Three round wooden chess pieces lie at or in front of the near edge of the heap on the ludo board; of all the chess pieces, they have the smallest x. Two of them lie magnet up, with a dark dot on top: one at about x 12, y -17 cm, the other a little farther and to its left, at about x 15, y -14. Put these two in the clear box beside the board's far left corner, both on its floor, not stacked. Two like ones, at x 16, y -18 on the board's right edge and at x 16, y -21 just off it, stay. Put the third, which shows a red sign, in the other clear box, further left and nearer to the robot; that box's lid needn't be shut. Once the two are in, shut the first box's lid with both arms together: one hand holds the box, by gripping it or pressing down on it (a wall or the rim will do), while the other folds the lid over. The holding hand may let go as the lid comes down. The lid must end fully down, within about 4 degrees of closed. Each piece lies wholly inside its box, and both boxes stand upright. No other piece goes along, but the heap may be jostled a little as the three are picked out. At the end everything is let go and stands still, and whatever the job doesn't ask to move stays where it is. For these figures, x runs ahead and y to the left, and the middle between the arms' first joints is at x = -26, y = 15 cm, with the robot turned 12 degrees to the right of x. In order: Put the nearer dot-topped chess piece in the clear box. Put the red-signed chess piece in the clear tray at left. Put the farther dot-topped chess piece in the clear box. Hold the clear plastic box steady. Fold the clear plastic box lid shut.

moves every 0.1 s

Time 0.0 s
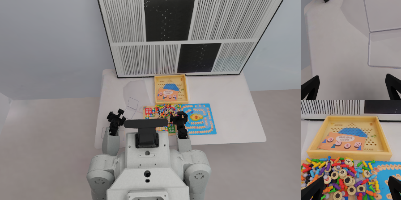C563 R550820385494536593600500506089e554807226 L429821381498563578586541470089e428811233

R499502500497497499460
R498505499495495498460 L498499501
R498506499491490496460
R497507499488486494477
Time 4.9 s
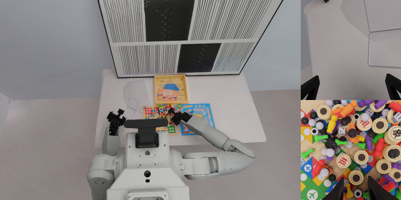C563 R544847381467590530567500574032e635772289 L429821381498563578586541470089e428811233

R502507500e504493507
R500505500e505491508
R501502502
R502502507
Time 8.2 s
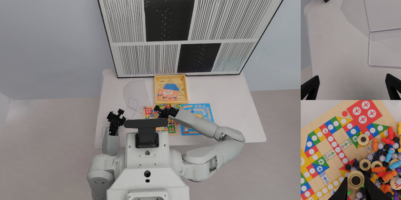C563 R513838383461590521550501587023e625772315 L429821381498563578586541470089e428811233

R405493526502481499490e441500585
R394492527502479500490e431498589
R385492526502478500490e421495591
R380491527502477500490e412490591
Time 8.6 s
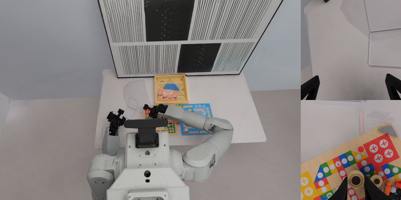C563 R491838387458590514536502593023e611773332 L429821381498563578586541470089e428811233

R379491528503477500490e406484589
R381492527503477500490e402479584
R382492526503477500490e398475577
R389494524503478499490e400475568
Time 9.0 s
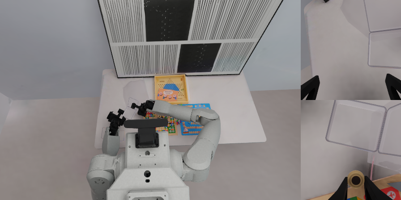C563 R467838391456589508521502598023e591771349 L429821381498563578586541470089e428811233

R395496522502479499490e402475559
R412505518502482499490e414482544
R428513514502486499490e427490530
R449516510502490500490e446497518
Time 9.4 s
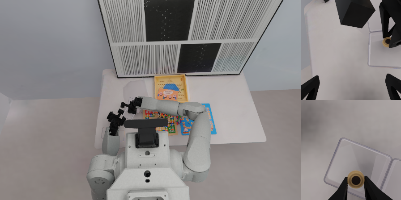C563 R446841395455589502506501600023e572767359 L429821381498563578586541470089e428811233

R469515505502495500490e466502507
R487508500
R499502499
R502501501
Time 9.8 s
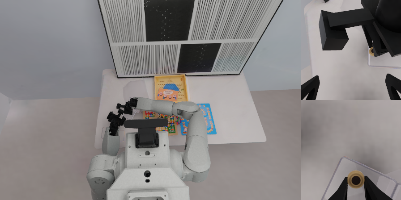C563 R440843394455589501502499600023e564768360 L429821381498563578586541470089e428811233

R502500502
R502500502
R501500502
hold
hold
